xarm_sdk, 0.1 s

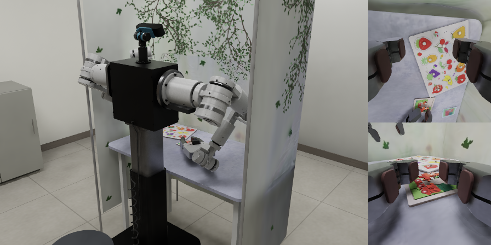R 445 99 37, 55 83 -8, 83 -56 -6, 46. L 442 434 117, 26 0 -97, 96 -3 26, 102. Camera -1083 -1141 869, 72 60 -34, 64 -77 0
right.set_servo_cartesian([444.5, 98.6, 37.1, -146.5, -84.2, 22.8])
right.set_gripper_position(384)
left.set_servo_cartesian([442.5, 433.7, 117.4, 164.8, -0.1, 88.5])
left.set_gripper_position(850)

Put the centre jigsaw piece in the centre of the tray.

right.set_servo_cartesian([444.5, 98.9, 35.4, -148.1, -84.0, 24.4])
right.set_gripper_position(379)
left.set_servo_cartesian([442.3, 433.6, 117.1, 164.8, -0.1, 88.6])
